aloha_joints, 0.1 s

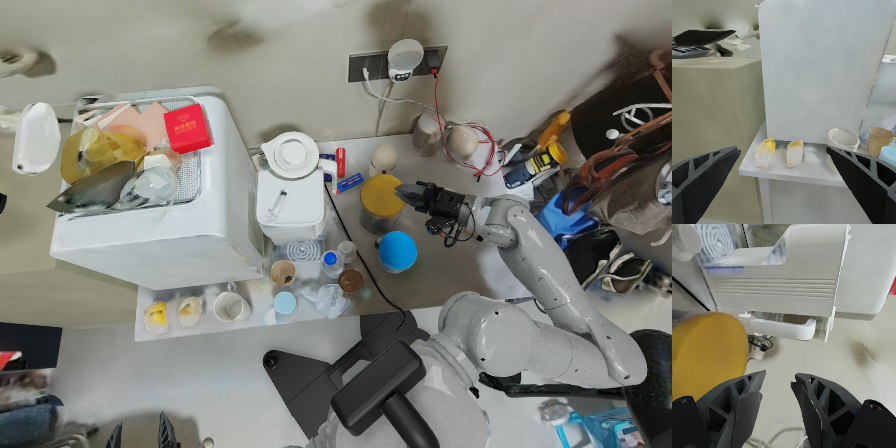R joints -153 -55 151 -133 -26 -35 20, 330 -342 258, 86 41 -31, 25 20 95, 28. L joints 125 -77 -163 -123 -27 29 -77, 252 407 258, 89 -37 -25, -38 -92 -1, 79. Camera 124 19 1033, 28 -21 -94, -61 -79 0
[2.177, -1.348, -2.848, -2.154, -0.469, 0.502, -1.347, 1.00, -2.675, -0.957, 2.629, -2.323, -0.456, -0.611, 0.346, 0.36]

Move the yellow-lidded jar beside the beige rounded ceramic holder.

[2.177, -1.348, -2.848, -2.154, -0.469, 0.502, -1.347, 1.00, -2.682, -1.211, 2.546, -2.327, -0.669, -0.713, 0.168, 0.35]
